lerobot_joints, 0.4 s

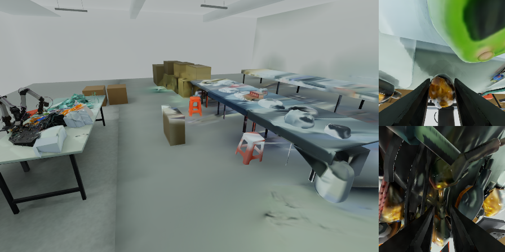R joints -38 98 58 -54 0 35, 210 -391 47, -6 4 -100, -95 -30 5, 28. L joints 12 103 54 -61 -1 3, 198 276 21, -35 -5 -94, 15 -99 0, 43. Camera 1726 -3287 1052, 27 88 -39, 95 -30 0
{"right_j1.pos": -37.5, "right_j2.pos": 97.6, "right_j3.pos": 57.7, "right_j4.pos": -54.3, "right_j5.pos": 0.5, "right_j6.pos": 35.4, "right_grip.pos": 31, "left_j1.pos": 11.7, "left_j2.pos": 103.4, "left_j3.pos": 54.3, "left_j4.pos": -61.1, "left_j5.pos": -1.1, "left_j6.pos": 2.8, "left_grip.pos": 47}

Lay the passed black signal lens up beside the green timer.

{"right_j1.pos": -37.6, "right_j2.pos": 98.9, "right_j3.pos": 57.8, "right_j4.pos": -53.5, "right_j5.pos": 0.4, "right_j6.pos": 34.8, "right_grip.pos": 30, "left_j1.pos": 11.9, "left_j2.pos": 105.1, "left_j3.pos": 53.6, "left_j4.pos": -60.3, "left_j5.pos": -0.8, "left_j6.pos": 2.6, "left_grip.pos": 0}
